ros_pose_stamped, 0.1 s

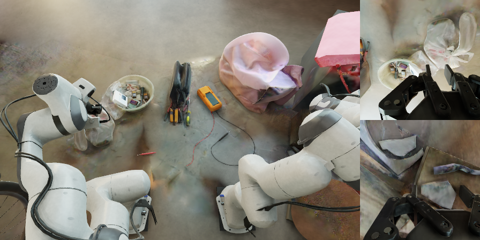R 312 -694 138, -1 0 -100, 100 6 -1, 76. L 315 407 335, 26 3 -97, -15 99 0, 31. Camera -120 32 1117, 46 -1 -89, -1 -100 1
right_pose: {position: {x: 0.3123, y: -0.6943, z: 0.1384}, orientation: {x: -0.687, y: -0.727, z: 0.003, w: 0.006}}
right_gripper: {position: 0.0760}
left_pose: {position: {x: 0.3152, y: 0.4065, z: 0.3347}, orientation: {x: -0.072, y: 0.989, z: 0.008, w: 0.130}}
left_gripper: {position: 0.0311}

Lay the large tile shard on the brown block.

right_pose: {position: {x: 0.3100, y: -0.6922, z: 0.1654}, orientation: {x: -0.672, y: -0.741, z: 0.004, w: 0.007}}
right_gripper: {position: 0.0761}
left_pose: {position: {x: 0.3151, y: 0.4066, z: 0.3349}, orientation: {x: -0.073, y: 0.989, z: 0.008, w: 0.130}}
left_gripper: {position: 0.0305}
